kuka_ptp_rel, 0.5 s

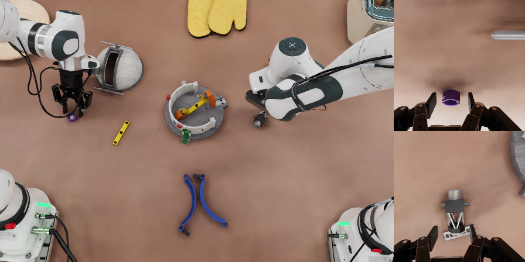R joints 32 16 3 -139 -5 155 -108, 393 -244 41, 0 -1 -100, 53 85 -1, 58. L joints -6 27 -6 -128 3 117 -4, 346 449 18, -60 12 -79, -19 -98 0, 58. Camera -143 -27 1090, 38 3 -92, 6 -100 0

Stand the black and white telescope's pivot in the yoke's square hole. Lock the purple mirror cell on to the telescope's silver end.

R: PTP_REL {A1 -0.04, A2 1.84, A3 -0.13, A4 0.34, A5 -0.44, A6 1.44, A7 0.33}
R: GRIP(58.4)
L: PTP_REL {A1 -0.03, A2 0.07, A3 0.03, A4 -0.01, A5 0.00, A6 0.09, A7 -0.03}
